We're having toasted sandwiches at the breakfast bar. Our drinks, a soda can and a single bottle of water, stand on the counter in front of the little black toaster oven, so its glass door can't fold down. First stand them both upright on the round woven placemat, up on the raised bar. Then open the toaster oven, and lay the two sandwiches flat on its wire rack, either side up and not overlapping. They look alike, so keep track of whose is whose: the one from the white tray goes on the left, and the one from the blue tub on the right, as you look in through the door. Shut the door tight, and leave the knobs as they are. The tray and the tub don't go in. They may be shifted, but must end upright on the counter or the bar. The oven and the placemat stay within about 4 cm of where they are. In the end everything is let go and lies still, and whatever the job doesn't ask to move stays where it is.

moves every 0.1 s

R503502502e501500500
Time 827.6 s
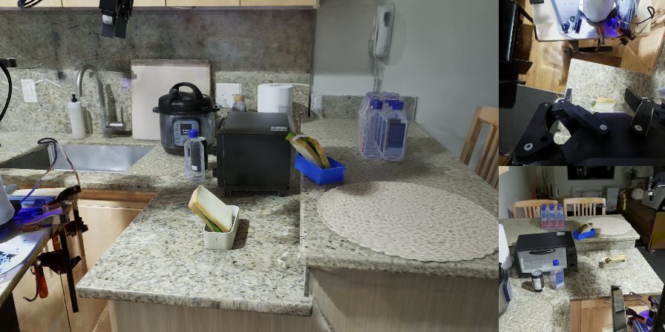C518 R432501454477597495493503600086e328435460

R510506507499498498500e505499501
R522513515497496496500e511498502
R536521526496494494500e519497503
R547530538494492492500e527496505
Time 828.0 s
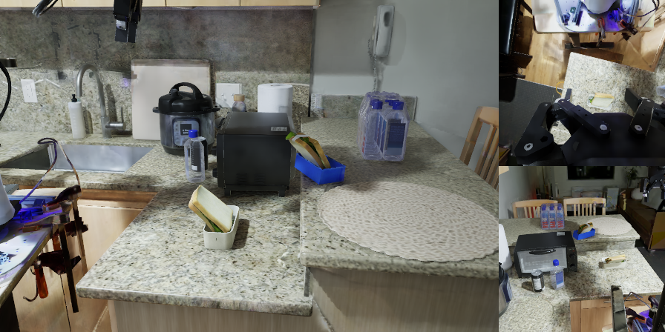C518 R438504459481598493489505599086e331435460

R556538549493491490500e534496507
R560545561493489488500e539497510
R560551573494486486500e542498513
R556555585496484485500e543500516
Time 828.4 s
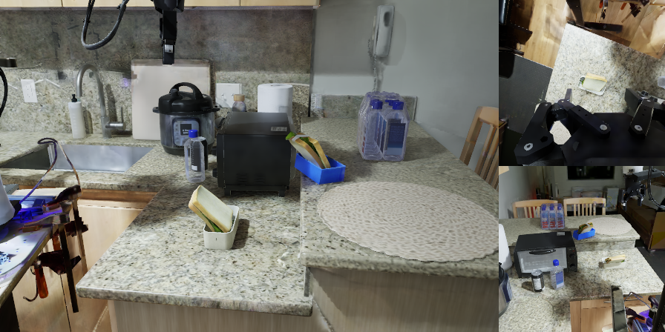C518 R455518479496599487476512596086e341434463

R549557597499483484500e544502519
R539558607501482485500e544504521
R527559615504481485500e543507524
R514558620507481486500e542509526
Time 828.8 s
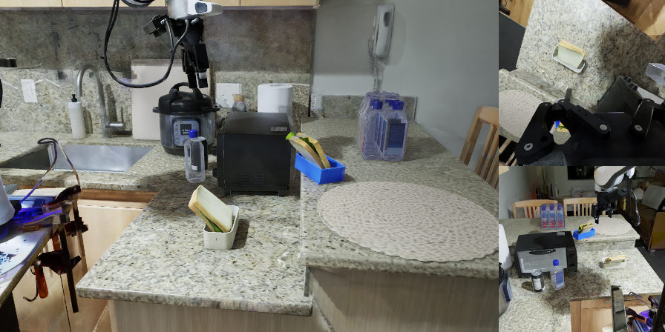C518 R467536514513599491459514590086e354435469

R500556621509481488500e539511527
R486552618511482490500e536512527
R476547611513484492500e531513526
R469541600513485494500e527513525
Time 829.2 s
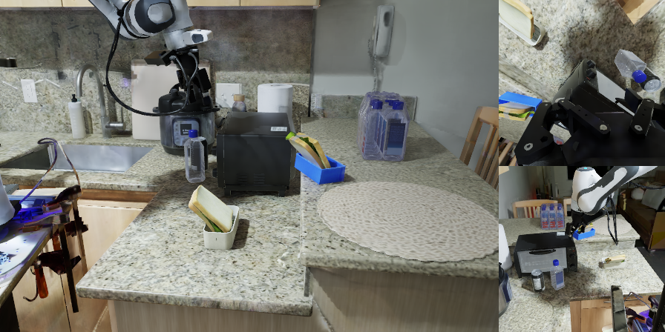C518 R462552551523597507443508582086e364438477

R466534587512487495500e522512523
R468526571511490496500e518511519
R473519554509492497500e513509514
R483511534507495498500e509506509
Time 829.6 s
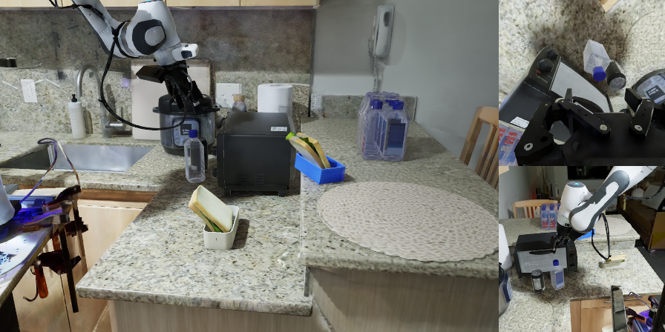C518 R451561574524595520433501575086e370442483

R493505517504498498500e504503504
R500500506
R502498501
R502498500
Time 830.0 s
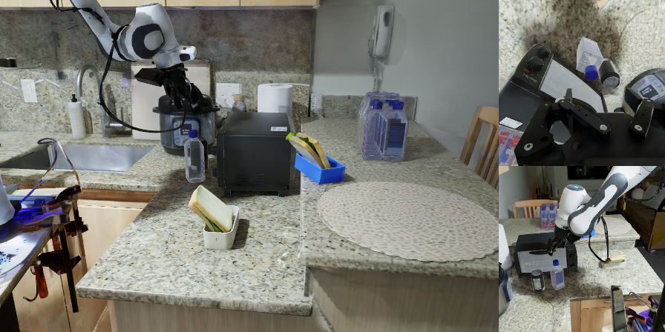C518 R450562577524594523432500573086e371442484

R502498500
R502498500
R501498499
hold
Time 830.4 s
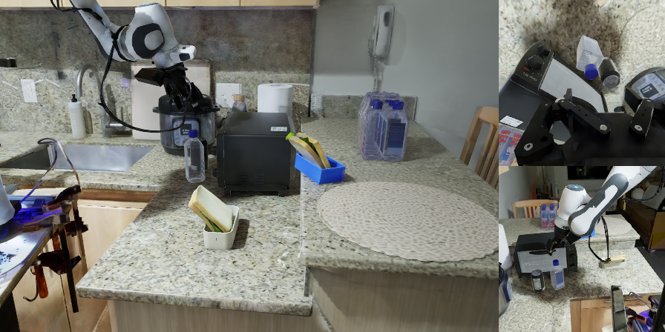C518 R450562577525594523432500574086e371442484

R501500498
R500500498
R500499498
hold
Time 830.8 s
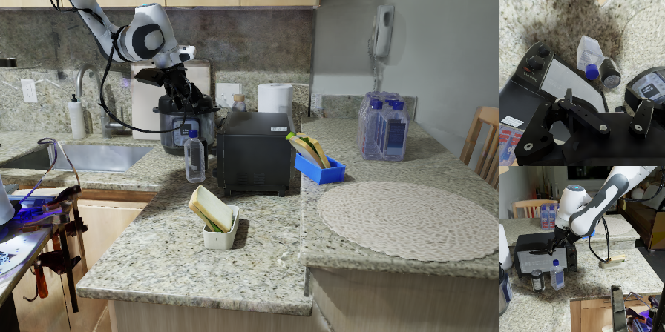C518 R450562577525594523433500574086e371442484

hold
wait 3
R500509500500500500479
R501520500500500500479
R502532501500500500482
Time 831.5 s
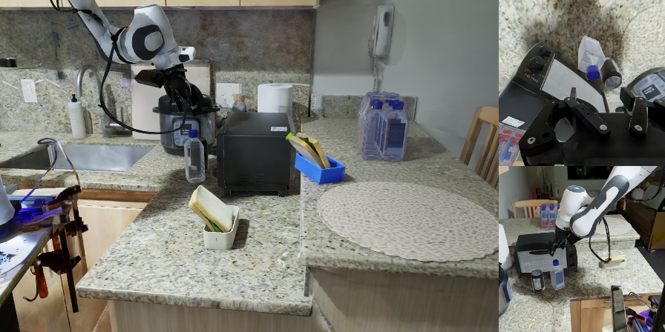C518 R450563576526594523433501574069e372443484

R503538504500500501491
R504536506
R505532508
R507526510
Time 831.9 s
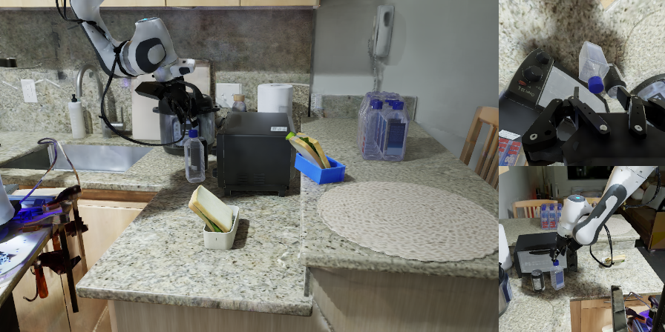C518 R450572575526594522433501574064e376445487

R508522511
R508516512
R509514512
R509513511
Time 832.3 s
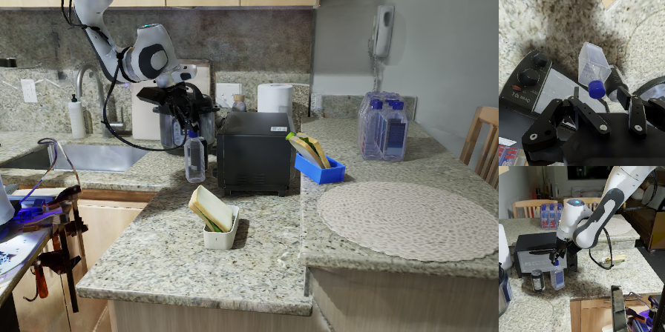C518 R450576576525594523433501574064e378447489

R509514511
R509515510
R508516511
R508514510
